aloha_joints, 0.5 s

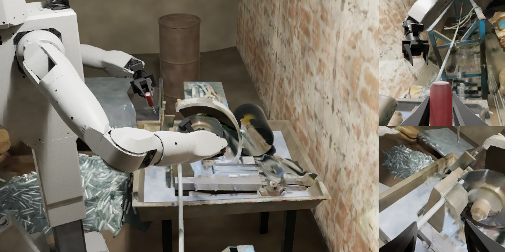R joints -40 -72 67 95 -36 35 58, 467 -263 304, -7 91 -41, 90 24 37, 52. L joints 28 55 -54 -114 38 -10 48, 409 12 392, -14 -98 -14, -95 17 -26, 24. Camera -171 -1661 1260, 36 79 -50, 91 -42 0
[0.497, 0.963, -0.934, -1.987, 0.656, -0.172, 0.832, 0.27, -0.698, -1.265, 1.168, 1.666, -0.632, 0.615, 1.011, 0.58]

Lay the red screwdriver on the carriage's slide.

[0.370, 0.750, -0.943, -1.896, 0.567, -0.478, 0.747, 0.14, -0.448, -1.365, 1.111, 1.828, -0.745, 0.857, 0.719, 0.61]
